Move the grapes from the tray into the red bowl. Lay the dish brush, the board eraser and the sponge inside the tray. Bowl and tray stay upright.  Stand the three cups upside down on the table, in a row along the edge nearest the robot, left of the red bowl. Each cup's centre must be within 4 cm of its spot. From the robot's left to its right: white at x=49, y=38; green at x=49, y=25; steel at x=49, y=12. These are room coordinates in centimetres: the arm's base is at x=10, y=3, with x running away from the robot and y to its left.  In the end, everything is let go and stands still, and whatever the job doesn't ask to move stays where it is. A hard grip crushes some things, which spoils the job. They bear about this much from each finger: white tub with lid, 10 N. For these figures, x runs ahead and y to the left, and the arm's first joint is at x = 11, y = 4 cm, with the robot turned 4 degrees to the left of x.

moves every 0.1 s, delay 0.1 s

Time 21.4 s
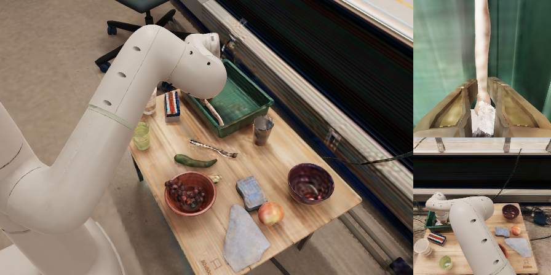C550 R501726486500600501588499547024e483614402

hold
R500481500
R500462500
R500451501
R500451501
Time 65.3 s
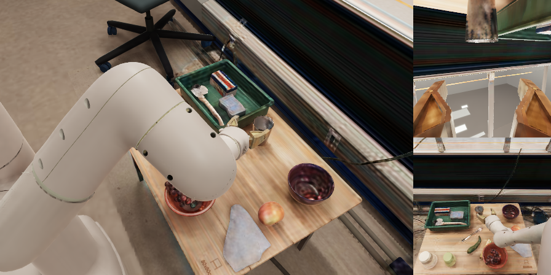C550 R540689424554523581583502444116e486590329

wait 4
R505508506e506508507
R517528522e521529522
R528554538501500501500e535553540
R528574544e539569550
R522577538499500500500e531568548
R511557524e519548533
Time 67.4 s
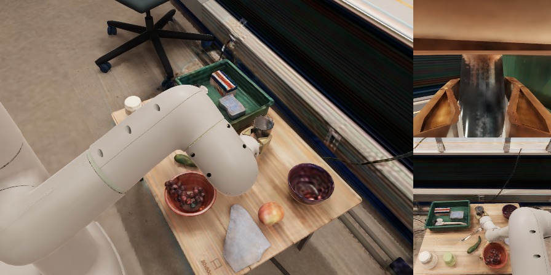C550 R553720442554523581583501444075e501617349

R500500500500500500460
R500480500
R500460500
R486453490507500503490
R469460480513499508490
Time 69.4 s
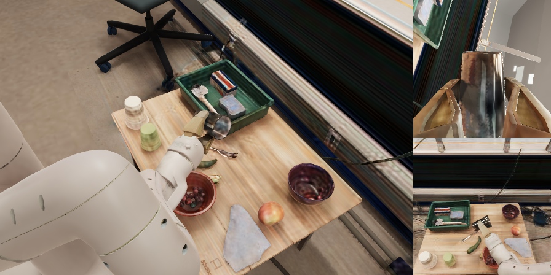C550 R504670411549490586523597498075e476600292

R501499499525497544490
R502499498526496544490
R502499498526497543490
R502500498514499524490
R501499499503500505490
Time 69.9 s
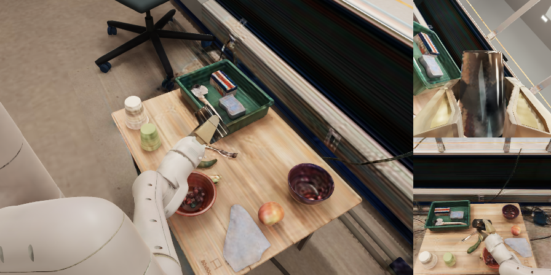C550 R505670410551491586448577538075e473610281

hold
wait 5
R488508503504499506490e506512501
R457526508514496521490e520540505
R421543511524492537490e533573512
R402544508529491545490e534592518
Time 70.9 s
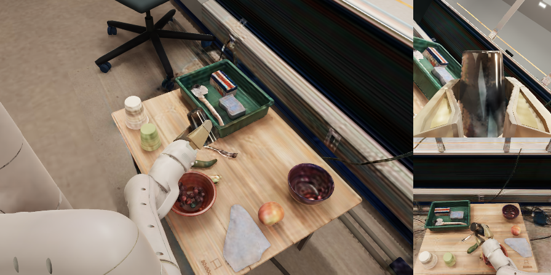C550 R499673411551490585437563545075e475617281

R410534500526492543490e526590520
R438520498517494530490e514562515
R473508499506498512490e505528507
R492502500501499503490
hold
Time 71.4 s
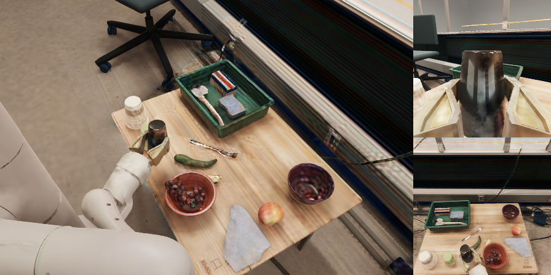C550 R465687411549488586413500549075e486650288

hold
hold
hold
hold
hold
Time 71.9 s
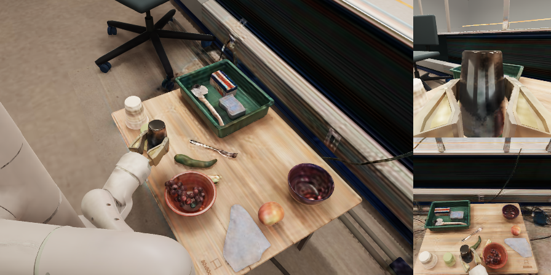C550 R465687411549488586413499549075e486651288

hold
R502507501501501500490e502510502
R506525502e505527507
R508549502501502501490e507544511
R502565501e506554514
R494566500498499502490e504550514
R492548499498499501490e501533510
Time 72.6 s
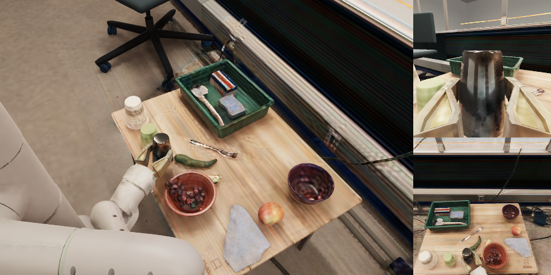C550 R466706412550486586413499550075e488666291

R496522499e500515505
R499506500
hold
hold
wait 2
R501500500500500500534
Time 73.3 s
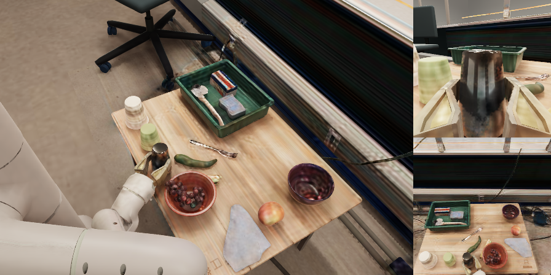C550 R464715411549487586413499549075e488674294

R501500500500500500534
R501500500500500500527
R501500500500500500507
R500477500
R500455500
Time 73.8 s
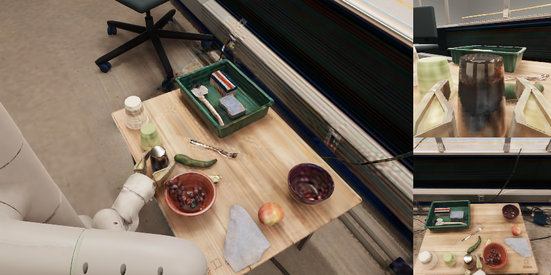C550 R465713412549488586413499549107e488672293

R500442499
R501442499
R501442499
R500441499
R500441499
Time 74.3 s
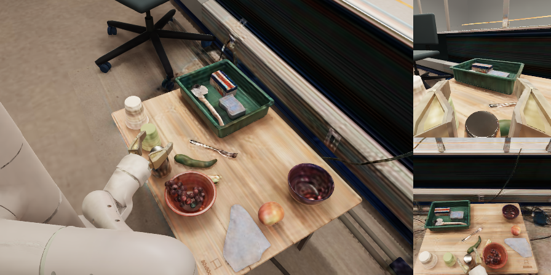C550 R465687412549489586413498549107e486651288

R500441499
R500464499
R499487499
R498500499
R498501500
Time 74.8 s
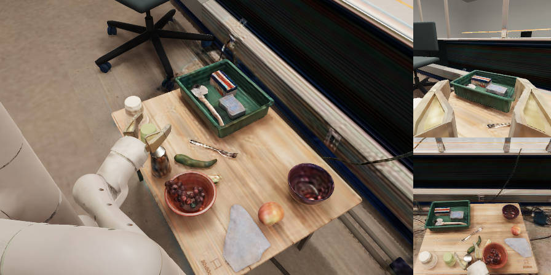C550 R465669411549487586413499550107e480633284

hold
hold
hold
hold
hold
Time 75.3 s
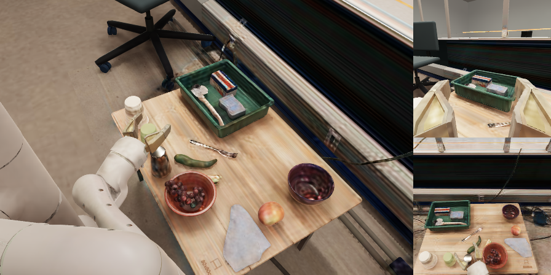C550 R465670411549487586413499550107e480633284

hold
hold
hold
hold
hold
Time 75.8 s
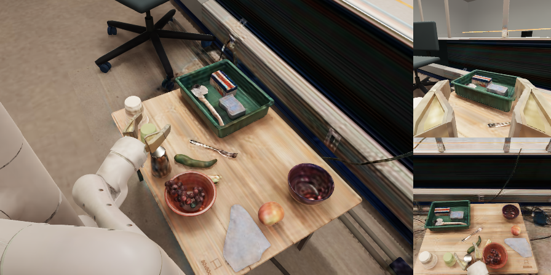C550 R465670411549487586413499549107e480633284

hold
hold
hold
hold
hold
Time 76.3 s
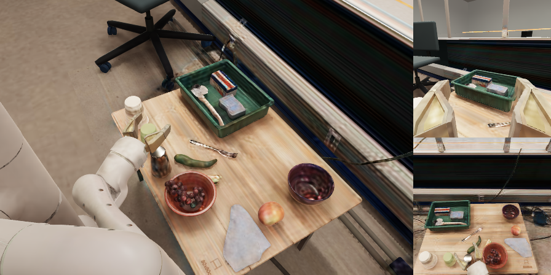C550 R465670411549487586413499549107e480633284

done
